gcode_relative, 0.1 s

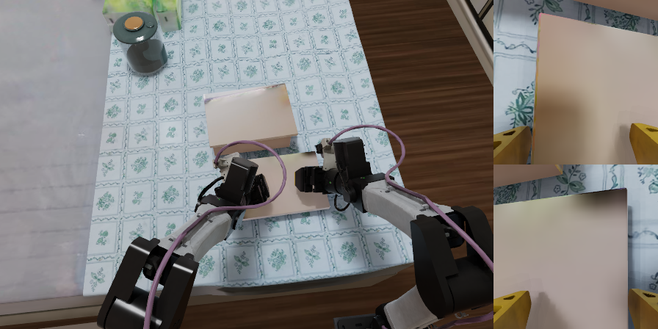R 377 -135 37, 50 33 -80, 9 -94 -33, 69. L 363 43 42, 55 -21 -81, 9 -95 31, 68. Camera 15 55 874, 45 -2 -89, -10 -99 -2

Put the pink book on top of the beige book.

T1 G91 G1 X-0.4 Y4.3 Z3.2 A-0.1 B0.0 C0.1 S68.2
T2 G91 G1 X0.1 Y4.7 Z2.4 A0.2 B0.0 C0.0 S66.6
